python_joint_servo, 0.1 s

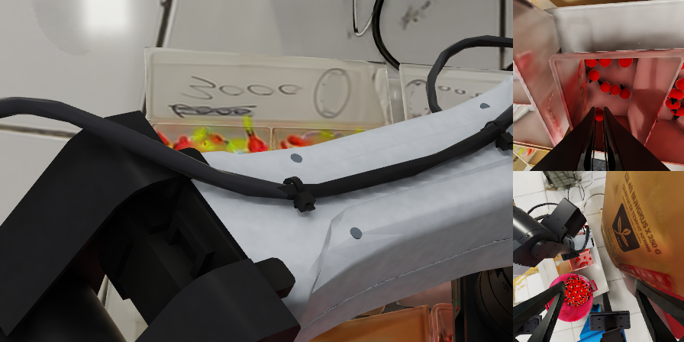R joints 15 78 98 -84 8 13, 279 -181 306, 45 -2 -89, -1 -100 1, 98. L joints -40 139 121 -68 -7 36, 386 -63 40, 13 5 -99, -96 -25 -14, 13. Camera 0 -3 703, 57 13 -81, 30 -95 6
right.servo_j([0.261, 1.367, 1.710, -1.462, 0.135, 0.235])
right.gripper.move(0.098)
left.servo_j([-0.693, 2.421, 2.104, -1.192, -0.123, 0.622])
left.gripper.move(0.013)

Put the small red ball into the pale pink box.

left.servo_j([-0.693, 2.426, 2.095, -1.185, -0.113, 0.613])
left.gripper.move(0.026)
